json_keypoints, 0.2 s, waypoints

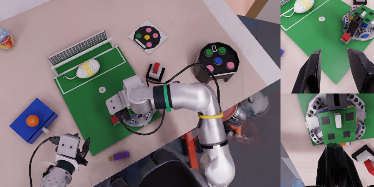R 296 -76 120, 1 -4 -100, 99 -14 2, 0. L 278 127 164, 56 -59 -58, -72 -69 1, 34. Camera 93 36 915, 27 -17 -95, -52 -85 0
{"right": {"points": [294.8, -71.0, 240.4, 286.2, -74.9, 120.3, 305.9, -77.7, 120.6]}, "left": {"points": [211.5, 198.4, 234.0, 258.7, 108.5, 164.4, 298.1, 146.1, 164.0]}}

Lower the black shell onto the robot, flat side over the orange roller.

{"right": {"points": [306.9, -117.7, 249.7, 299.5, -130.7, 130.2, 319.5, -131.8, 130.8]}, "left": {"points": [211.6, 198.2, 234.7, 259.5, 108.7, 165.4, 297.4, 145.1, 164.6]}}
